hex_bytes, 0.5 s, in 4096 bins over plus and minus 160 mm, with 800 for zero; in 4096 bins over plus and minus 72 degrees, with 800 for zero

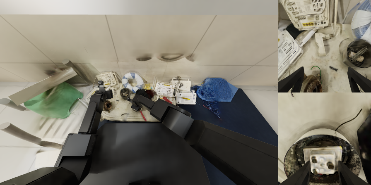R -17 715 255, 3 100 -1, 50 -1 86, 41. L -263 549 326, -6 71 70, 100 1 8, 69. Base. Camera 749, 0 86 51, 100 0 0

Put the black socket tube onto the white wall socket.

55792360C81088D798A3B8008008008008008004DD800801803
